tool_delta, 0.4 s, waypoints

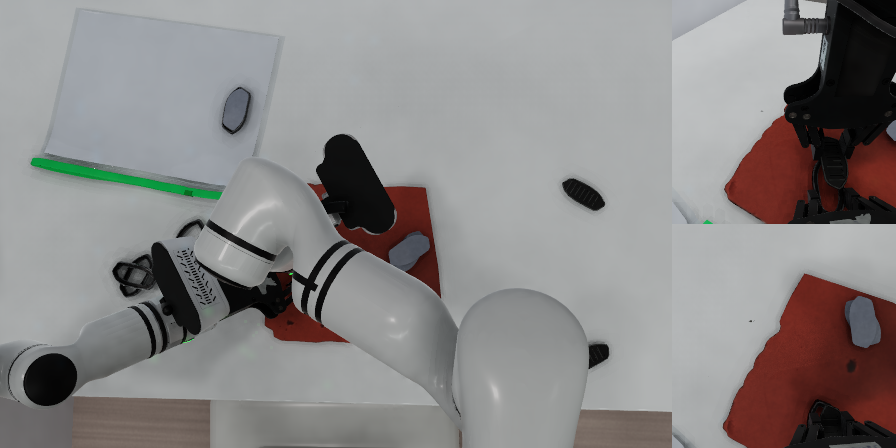R -132 790 39, 0 100 0, 48 0 -88, 21. L -172 821 20, 59 73 33, 49 0 -87, 29. Camera 843, -14 99 9, 99 14 0

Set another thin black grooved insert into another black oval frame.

R490498503500500500495 L498501500500499500489
